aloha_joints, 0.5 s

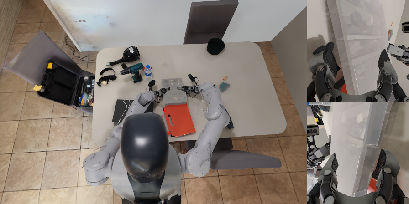R joints 9 -54 -62 -43 100 -30 60, 546 -278 73, 26 77 -58, -9 -58 -81, 78. L joints 45 -101 -56 -58 15 26 -35, 544 -160 76, 44 -70 -56, 10 -58 81, 78. Camera 55 -39 1241, 32 -1 -95, -5 -100 -1
[0.786, -1.754, -0.976, -1.018, 0.267, 0.446, -0.610, 0.65, 0.155, -0.943, -1.082, -0.743, 1.743, -0.529, 1.055, 0.64]

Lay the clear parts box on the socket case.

[0.811, -1.704, -0.911, -1.174, 0.252, 0.469, -0.554, 0.64, 0.330, -0.866, -1.147, -0.968, 1.645, -0.599, 0.909, 0.64]
